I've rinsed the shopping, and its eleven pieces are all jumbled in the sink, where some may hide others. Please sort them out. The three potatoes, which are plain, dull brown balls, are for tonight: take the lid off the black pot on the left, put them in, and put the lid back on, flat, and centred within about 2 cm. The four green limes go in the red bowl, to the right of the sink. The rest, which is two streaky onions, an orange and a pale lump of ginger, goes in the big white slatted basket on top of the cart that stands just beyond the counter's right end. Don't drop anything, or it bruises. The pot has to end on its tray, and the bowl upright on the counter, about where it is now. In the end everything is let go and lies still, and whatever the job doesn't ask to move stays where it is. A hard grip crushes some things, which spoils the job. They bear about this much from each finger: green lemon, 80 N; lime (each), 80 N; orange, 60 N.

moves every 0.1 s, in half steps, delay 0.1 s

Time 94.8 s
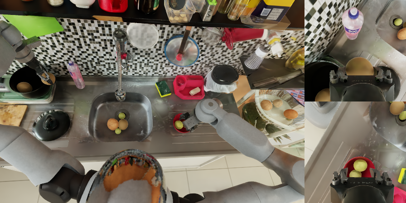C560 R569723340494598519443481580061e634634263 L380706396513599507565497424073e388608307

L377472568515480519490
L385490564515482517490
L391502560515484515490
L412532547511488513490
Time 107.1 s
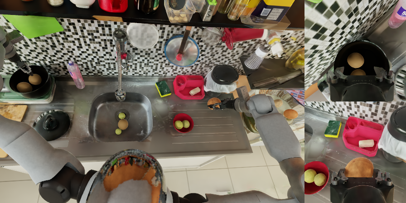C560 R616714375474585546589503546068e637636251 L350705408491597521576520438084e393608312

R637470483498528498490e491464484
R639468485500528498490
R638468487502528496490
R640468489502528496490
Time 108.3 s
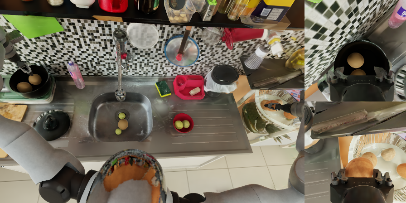C560 R699704371512584554599493489068e634633261 L350705408491597521576520438084e393608312

R610516506507522490490
R592514505507520490490
R564508507508514492490
R544506506506510494490
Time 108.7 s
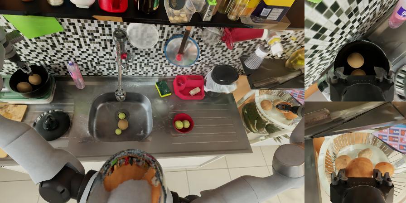C560 R720708372526580554596487474068e632642273 L350705408491597521576520438084e393608312

R520500507504504498490
R504494508
R498492508e502496496
R498492508
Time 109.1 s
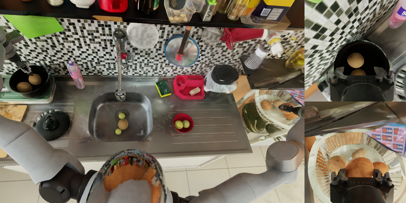C560 R724709372529579554594485471068e631646277 L350705408491597521576520438084e393608312

R496492508
R498494506e502494492
R496496506
R500496502
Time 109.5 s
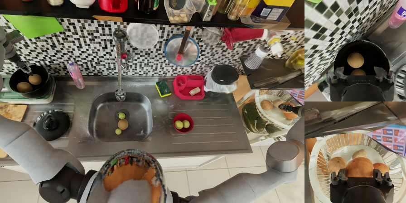C560 R724708373529579555595486471068e631646277 L350705408491597521576520438084e393608312

hold
hold
hold
hold
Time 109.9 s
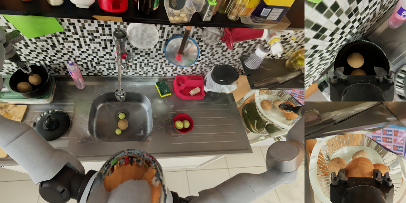C560 R724708373529578555595486471068e632646276 L350705408491597521576520438084e393608312

R500506498504504502490
R502510498506506504490
R500520496510510507490
R504528496514514509490
R498546494515514511490
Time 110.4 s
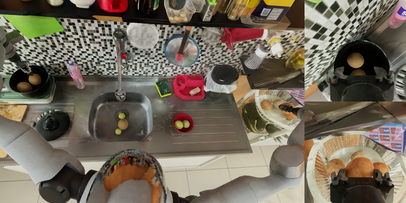C560 R725710372530576558593490464068e633646272 L350705408491597521576520438084e393608312

R500556494513512509490
R494560496506506506490
R496554498
R496544500
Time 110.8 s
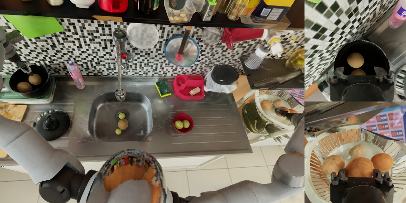C560 R726720371531573561590498457068e636650266 L350705408491597521576520438084e393608312

R500538500
R500526500
R498520502
R498510502
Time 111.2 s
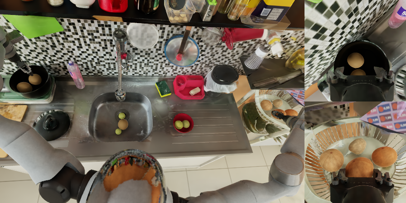C560 R726727371531573561590498457068e636653267 L350705408491597521576520438084e393608312

R500504502
hold
hold
hold
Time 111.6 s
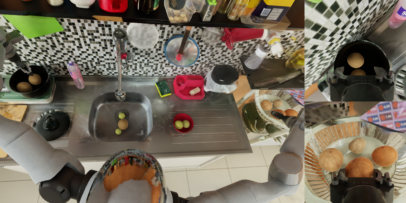C560 R726728371531573561590498457068e636654268 L350705408491597521576520438084e393608312

hold
hold
hold
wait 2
R500500500500500500514 L500500500500500500506
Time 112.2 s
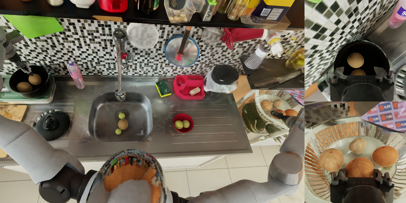C560 R726728371531573561590498457068e636654268 L350705408491597521576520438084e393608312

R500500500500500500514 L500500500500500500506
R500500500500500500511 L500500500500500500505
hold
hold
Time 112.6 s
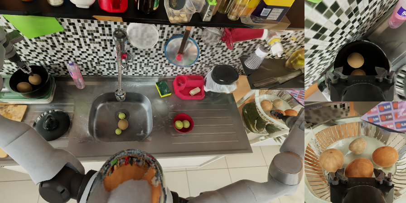C560 R726727371531573561590498457080e636654267 L350705408491597521576520438090e393608312

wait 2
R498492496 L514502497498502498500
R496482492 L526504495498504496500
R495464488 L551508487498510492500
R497454482 L573512480497512490500
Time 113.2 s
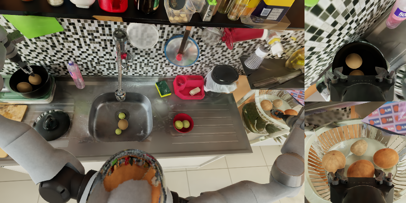C560 R725724372531572562590498457080e636651265 L353705407493598521575519437091e393607311

R495438482 L597518471495516488500
R493430478 L612524462493520484500
R485434477 L622532454493522482500
R479446473 L626534451493522482500
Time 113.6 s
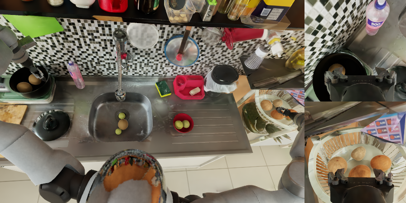C560 R723711369531572562590498457080e638645258 L373708401504598518569510428091e393603306

R479468475 L625544445493524482500e495490478
R483480481 L619550444495524482500
R491496484 L613560440493524482500
R497504490e496480500 L613566442493524482500
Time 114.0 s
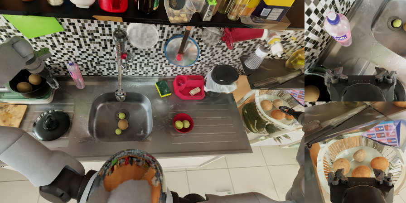C560 R719703366531572562590498457080e638641250 L396717391518597513557500418091e391602302

R501510490e494478508 L611570444495524482500
R505508490 L611572446497526482500e470536506
R504506494 L611572448497526484500e473542513
R502508494 L614570452497524484500
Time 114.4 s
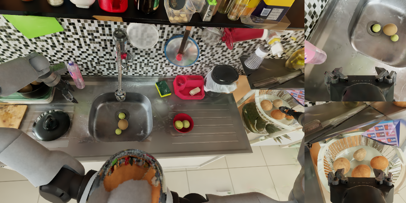C560 R719703365531572562590498457080e638638250 L418731382531595507541493409091e387607303

R500502498 L614566454497526486500
R502502498e495482510 L614564454499526486500
R502502498e493478512 L620558456501526484500e494546536
R504502494 L618554454501526486500e496548538
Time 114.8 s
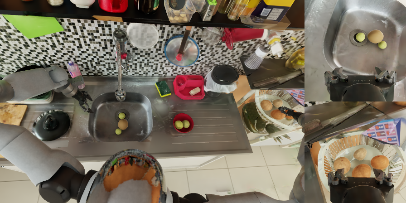C560 R719704365530572562590499457080e637637250 L441744374541591500523490403091e386614310

L616546454503524486500
L616540456503524486500
L596534459501522488500
Re493480514 L580526468503520490500
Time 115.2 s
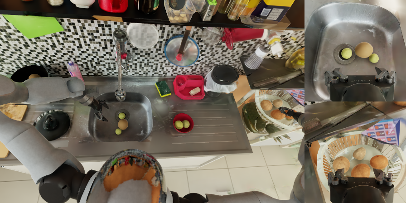C560 R719704365531573561590498457080e637636251 L465753366549587495506491401091e388622318

Re491478516 L553518477502512494500
L537512482500508496500e505518516
L520506491e498514506
L508502496
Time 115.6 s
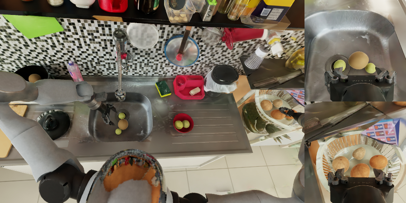C560 R719704364531573561590497457080e636634252 L475756362552585492497492400091e391625324

hold
hold
hold
hold
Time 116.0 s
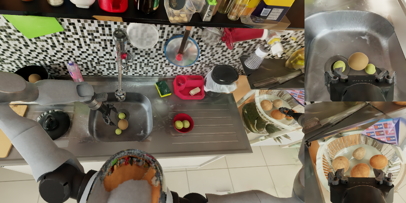C560 R719704364531573561590498457080e636634252 L475756362552585492497492400091e391625324

hold
hold
L506510500
L512520497
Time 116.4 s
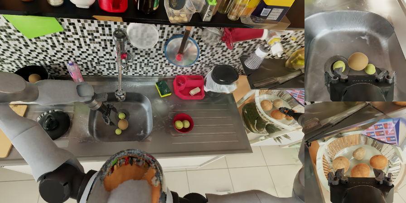C560 R719704364531573561590498457080e636633253 L475757361552585492497492400091e391626324

L524536495
L532546498
L532550496
L530550496
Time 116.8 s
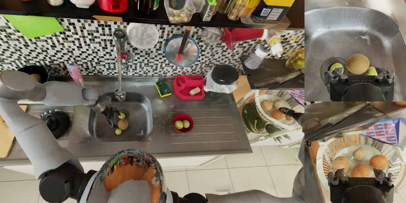C560 R719704364531573561590498457080e636633253 L480765360552585492497492400091e395629329

L526542497
L522534497e515528519
L516524501e509522514
L512518501
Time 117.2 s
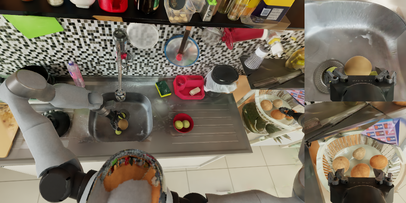C560 R719704364531573561590498457080e636633253 L485773359552585491497492400091e400634335

L506510504
L504502504
L502498504
L502498504
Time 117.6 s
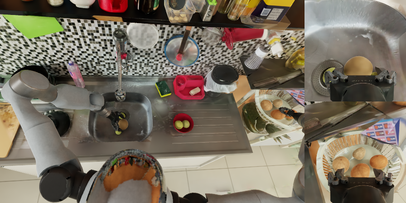C560 R719704364531573561590498457080e636633253 L486775359552585491497492400091e401636336

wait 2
L500500502502500500460
L500500500502500500460
L500500498500502500460
L500500498500500500460
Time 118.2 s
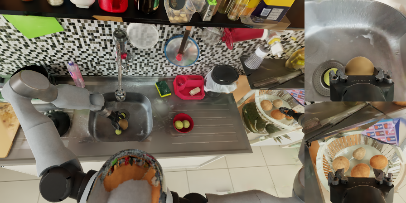C560 R719704364531573561590498457080e636633253 L487775359552585492497493400076e401636336

L500500502500500500460
L500500500500500500460
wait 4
L500490500
L500480500
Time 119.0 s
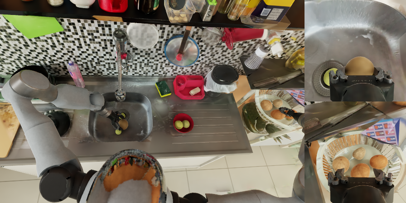C560 R719704364531573561590498457080e636633253 L487774359552585492497493400076e401635336

L502462500
L502450498
L488438503
L474430505500502500490
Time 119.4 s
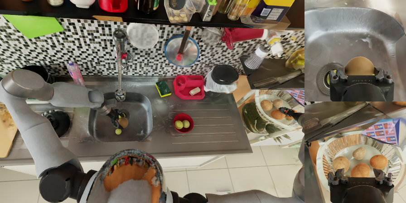C560 R719704364531573561590498457080e636633253 L486766360552585492497493400076e398631332

L445430517500504502490
L427432522500508502490e445484443
L404434533502508504490e443490439
L394434540504508506490
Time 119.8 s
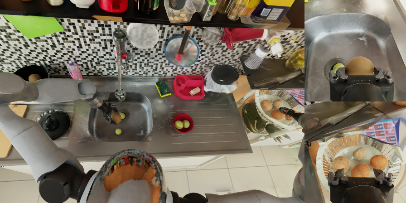C560 R719704364531573561590498457080e636633253 L474752362550586489491492401076e389626322

L388434542504510508490
L384436540505510510490
L382438540507508512490e465500452
L382438538507508510490e468504456
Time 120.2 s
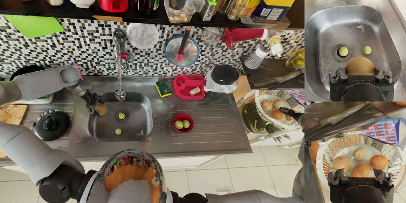C560 R719704364531573561590498457080e636633253 L451739368543589486483493402076e382622312

L384440538509510510490
L380440538509510512490
L382440536509508512490
L378440538511508511490
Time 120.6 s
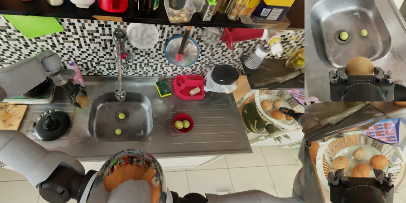C560 R719704364531573561590498457080e636633253 L427727374535593487475496403076e378621304

L380442540511508511490
L380442544511508513490e514470495
L380442550513508513490e522464505
L379440554515508515490
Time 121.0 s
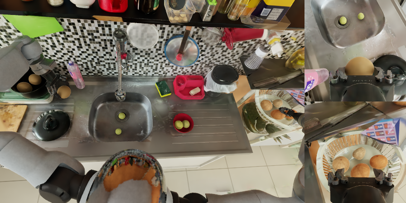C560 R719704364531573561590498457080e636633253 L403716381526596491467500406076e378618302

L377450556515506515490
L377456558515506515490
L383468558515506513490e522496531
L387476556515506513490e522502537
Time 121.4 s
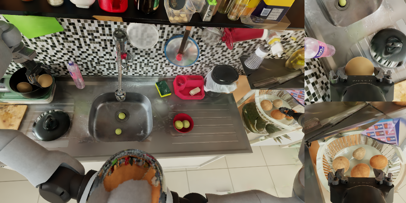C560 R719704364531573561590498457080e636633253 L379707392516599500460506409076e381617305

L396510543511504511490
L410538535509504510490
L449566519
L480576507
